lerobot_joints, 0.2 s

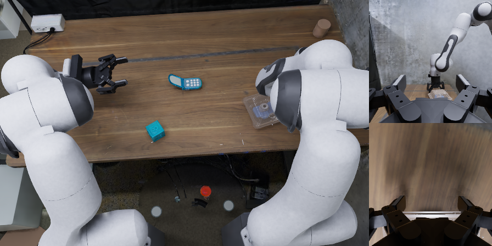R joints 2 24 -17 -135 14 157 4, 481 -402 22, -2 -2 -100, -97 -24 2, 85. L joints 9 34 17 -112 -82 59 102, 529 197 271, 0 -98 21, -100 0 0, 82. Camera -40 21 1085, 40 -1 -91, -7 -100 -2
{"right_j1.pos": 2.3, "right_j2.pos": 24.0, "right_j3.pos": -17.4, "right_j4.pos": -134.9, "right_j5.pos": 14.3, "right_j6.pos": 156.8, "right_j7.pos": 4.3, "right_grip.pos": 99, "left_j1.pos": 8.8, "left_j2.pos": 34.5, "left_j3.pos": 16.9, "left_j4.pos": -112.5, "left_j5.pos": -82.4, "left_j6.pos": 59.5, "left_j7.pos": 102.2, "left_grip.pos": 96}

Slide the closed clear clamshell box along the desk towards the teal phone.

{"right_j1.pos": 7.1, "right_j2.pos": 19.5, "right_j3.pos": -16.8, "right_j4.pos": -140.9, "right_j5.pos": 15.4, "right_j6.pos": 159.0, "right_j7.pos": 9.8, "right_grip.pos": 100, "left_j1.pos": 8.8, "left_j2.pos": 34.5, "left_j3.pos": 16.9, "left_j4.pos": -112.5, "left_j5.pos": -82.4, "left_j6.pos": 59.5, "left_j7.pos": 102.2, "left_grip.pos": 96}
